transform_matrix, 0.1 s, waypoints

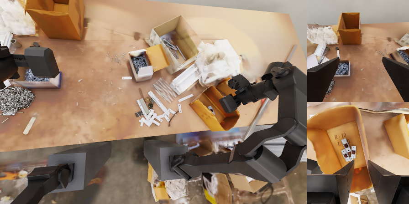R 264 -460 123, 0 -1 -100, 40 -92 0, 26. L 351 233 292, 78 0 -63, -1 -100 0, 86. Camera 141 -21 630, 23 -18 -96, -4 -98 17
right matrix: 0.917 0.398 -0.003 0.264 0.398 -0.917 -0.005 -0.460 -0.005 0.004 -1.000 0.123; gripper: 0.026
left matrix: 0.632 -0.005 0.775 0.351 -0.003 -1.000 -0.004 0.233 0.775 0.000 -0.632 0.292; gripper: 0.086

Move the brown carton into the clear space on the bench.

right matrix: 0.836 0.549 -0.007 0.273 0.549 -0.836 -0.008 -0.466 -0.010 0.003 -1.000 0.123
left matrix: 0.631 -0.003 0.776 0.351 -0.003 -1.000 -0.002 0.234 0.776 -0.001 -0.631 0.292
